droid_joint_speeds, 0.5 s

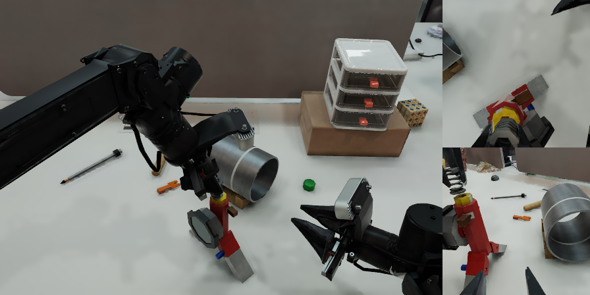R joints 6 97 26 65 -49 -6, 354 -136 130, 57 81 -8, 82 -58 0, 31. L joints -31 117 119 -70 20 43, 371 12 188, 10 -49 -87, -98 -22 1, 19. Camera -43 1 606, 77 0 -63, 0 -100 0

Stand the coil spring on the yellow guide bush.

[0.00, 0.00, 0.00, 0.00, 0.00, 0.00, 0.62, 0.00, 0.01, 0.01, -0.01, -0.01, 0.01, 1.00]
